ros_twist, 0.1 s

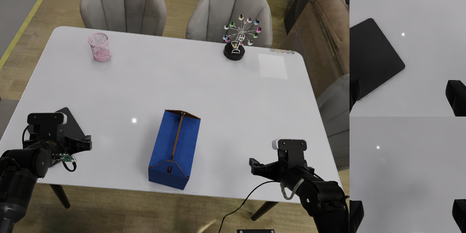R 246 -279 187, 60 2 -80, 4 -100 0, 89. L 277 301 191, 61 2 -79, 4 -100 0, 89. Camera 6 47 814, 51 -6 -86, 3 -100 9

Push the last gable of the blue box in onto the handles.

finished: true
